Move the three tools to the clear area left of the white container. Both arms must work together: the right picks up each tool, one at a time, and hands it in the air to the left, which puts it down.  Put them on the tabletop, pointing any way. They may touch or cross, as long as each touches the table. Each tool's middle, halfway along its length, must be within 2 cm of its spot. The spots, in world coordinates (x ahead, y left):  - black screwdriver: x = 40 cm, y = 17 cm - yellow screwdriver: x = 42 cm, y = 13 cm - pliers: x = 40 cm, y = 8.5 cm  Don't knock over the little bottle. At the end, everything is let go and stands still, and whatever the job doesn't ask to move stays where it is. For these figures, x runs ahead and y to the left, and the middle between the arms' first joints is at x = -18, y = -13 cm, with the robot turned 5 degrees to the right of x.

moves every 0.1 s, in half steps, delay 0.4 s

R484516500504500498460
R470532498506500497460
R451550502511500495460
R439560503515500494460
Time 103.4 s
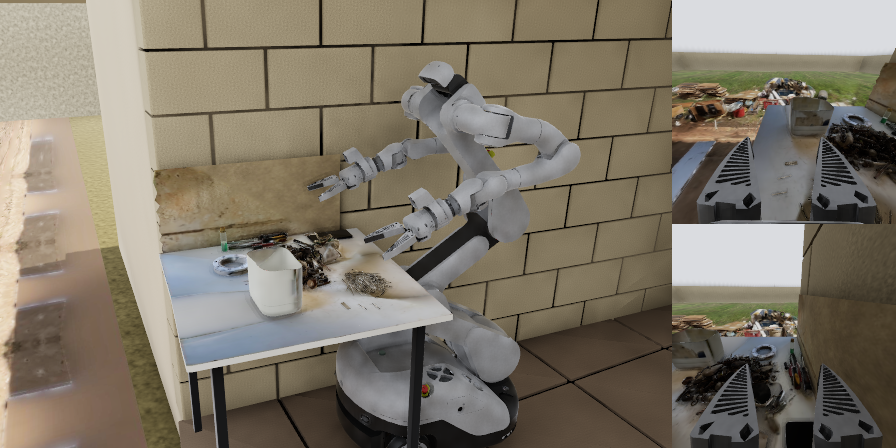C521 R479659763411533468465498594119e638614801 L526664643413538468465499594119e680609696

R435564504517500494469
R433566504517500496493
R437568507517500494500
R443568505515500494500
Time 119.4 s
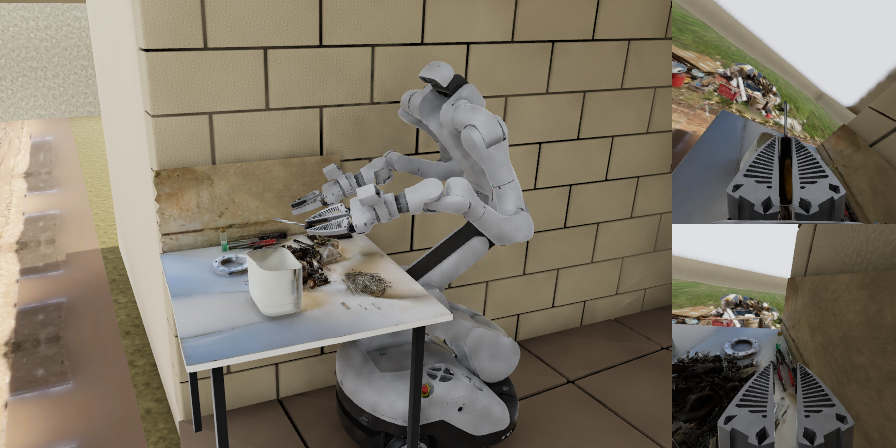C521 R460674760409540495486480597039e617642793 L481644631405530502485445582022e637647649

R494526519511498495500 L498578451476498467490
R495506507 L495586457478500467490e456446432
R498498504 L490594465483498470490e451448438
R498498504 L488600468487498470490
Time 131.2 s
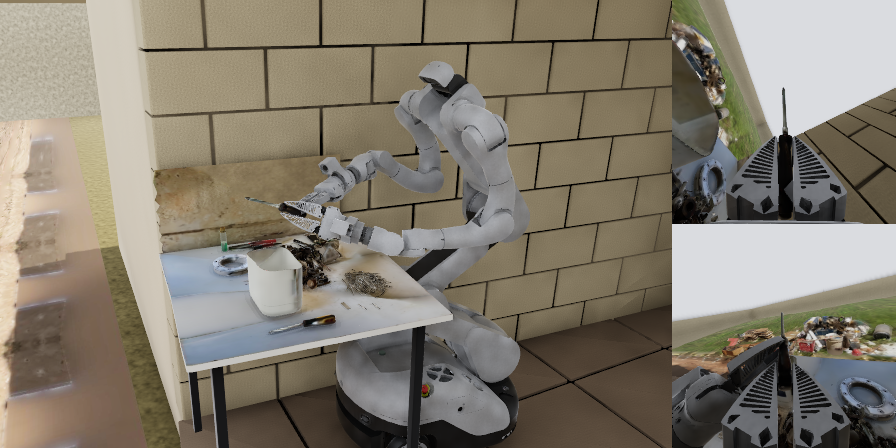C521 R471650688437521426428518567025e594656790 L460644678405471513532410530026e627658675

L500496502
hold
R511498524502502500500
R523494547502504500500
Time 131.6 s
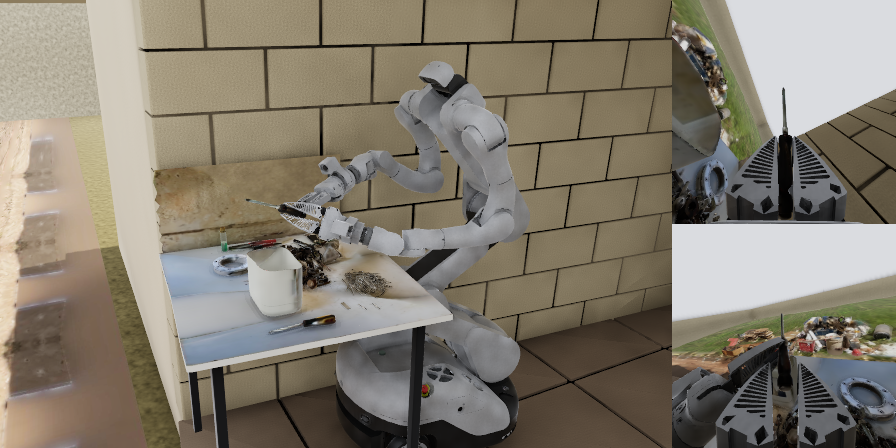C521 R471650688437521426428518567045e595655790 L460644677405471512531410530026e627658675

R508502582506512501500 L510490481496500500490
R494512602510518499500 L519482462494500497490
R469522609514524500500 L528480449489498493490
R449528609516528502500 L535482444481498488490
R435534603516530500500 L540484436472496481490
R428534598516532500500 L542488435466494478490
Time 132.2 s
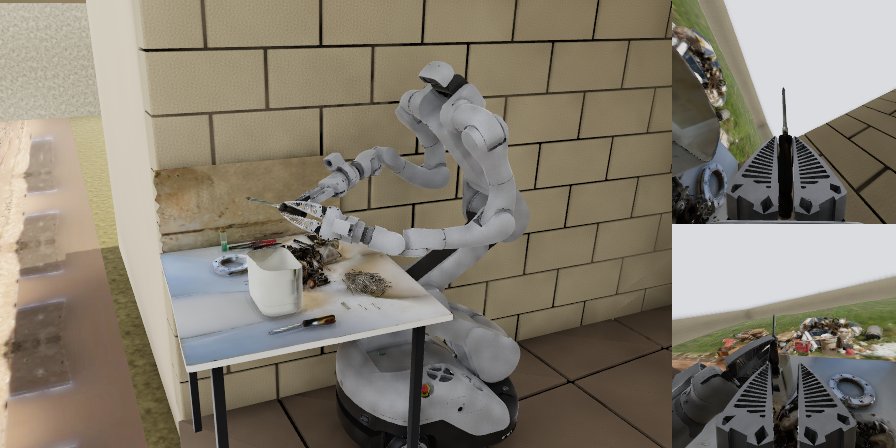C521 R473648696434522428430517569045e600653794 L461643675405471512531410531026e627658674

R422540593516530500500 L544490439463494475490
R419546591514528500500 L541496440461494473490
R419560587514526498500 L541502442461494471490
R422570583515524496500 L541508442461496471490
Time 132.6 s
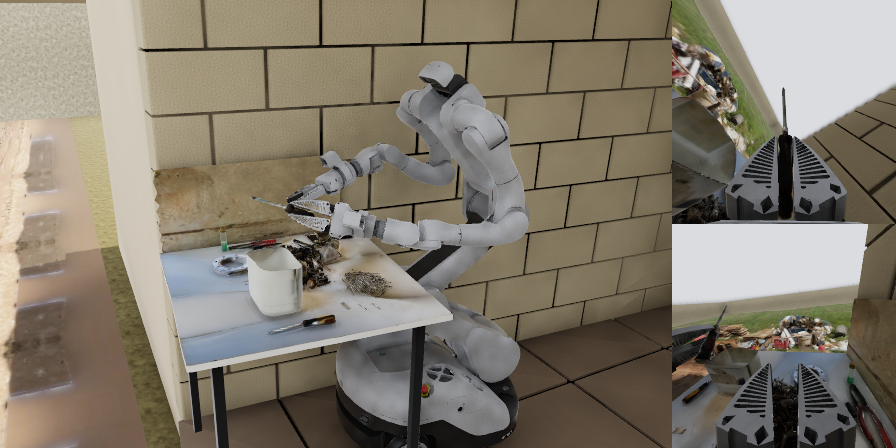C521 R462653720420528446446508584045e604651795 L468639659402483510520414546026e636653666

R424582578513522493500 L539518442461498469490
R425590572511518491500 L539528440464496467490e516460450
R432592562507514491500 L539538440466498468490e510460451
R437590553507512491500 L538544438468500468490
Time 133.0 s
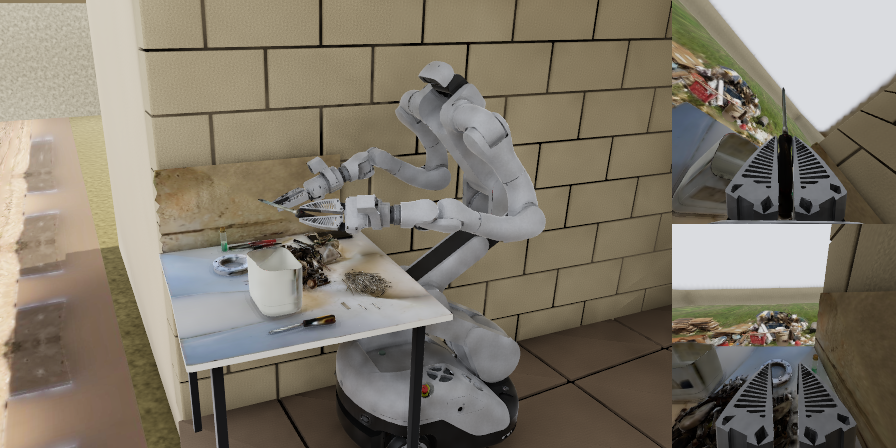C521 R449662735413532463461500592045e600653791 L476638645400501506503425566026e644647657

R453576537505508491500 L536554436468500466490
R464560528503506492500 L536562434470498464490
R480530516 L534568436474498463490
R491508507 L532572435476500465490
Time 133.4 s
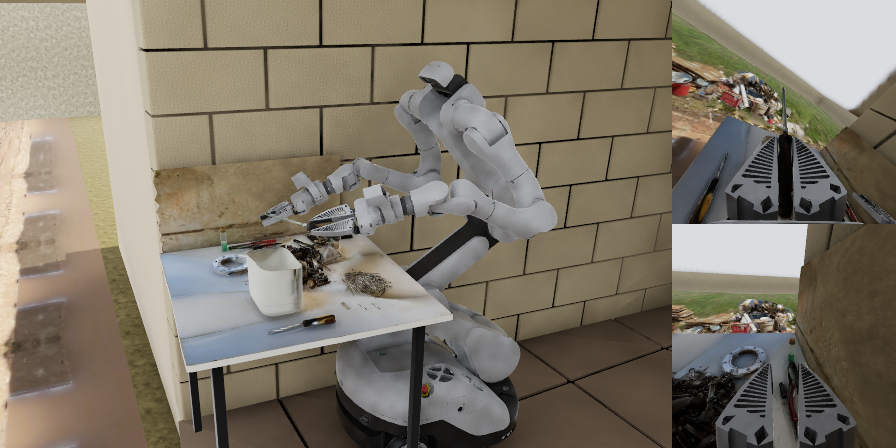C521 R433682750412541478473494596045e590657786 L485643629404526498485448584026e648637645

R495500505 L525580439476500465490
R497502506 L523588438476498465490
R497500506 L510598451480500465490
L501606460484500468490
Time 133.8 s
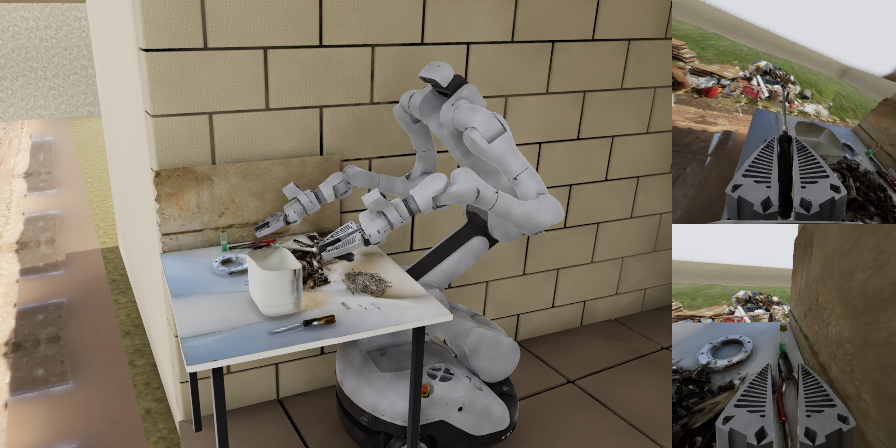C521 R428692754413545481476494597045e584659785 L492656616413548490473470592026e647628634

L492602469487498474490
L485598476490498481490
L484582480493498487490e456500483
L486566478495498493490e469502490
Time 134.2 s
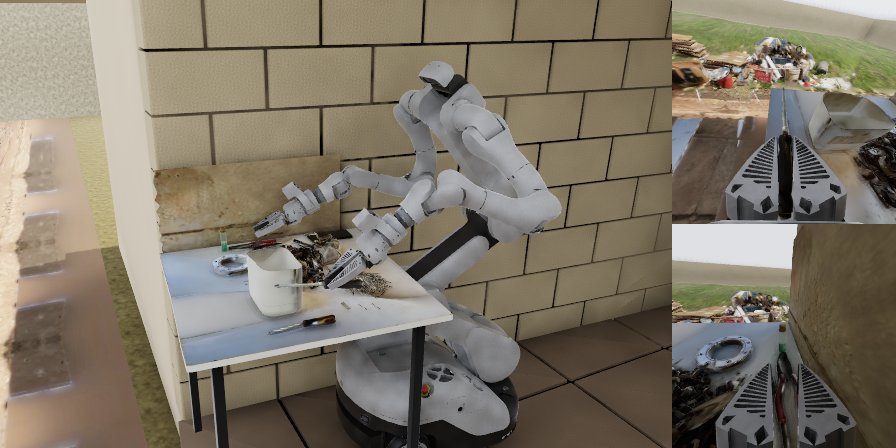C521 R427692754413545482476494597045e584659785 L495674608425564484469487594026e641623625

L492548479
L495534487
L497516490
L499504492
